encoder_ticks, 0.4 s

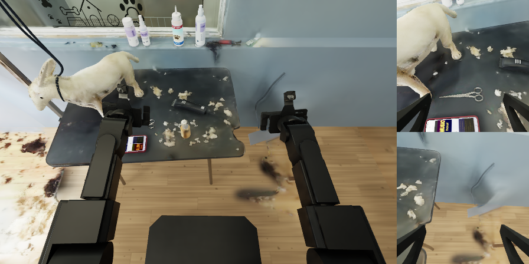R joints -5 8 1 -85 -1 0 35, 598 -259 180, 82 -6 -56, 1 -99 12, 99. L joints 6 -8 0 87 0 -1 -35, 608 271 200, 84 9 -53, 1 -99 -15, 99. Torso joints 20. Base. Camera 217 26 709, 50 0 -87, 1 -100 0
1996,2140,2058,1076,2036,2054,2442,99,2113,1953,2052,3034,2043,2039,1648,99,20,0,0,2048

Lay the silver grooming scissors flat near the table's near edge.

1996,2140,2058,1076,2036,2054,2442,100,2113,1953,2052,3034,2043,2039,1648,99,20,20,4,2035
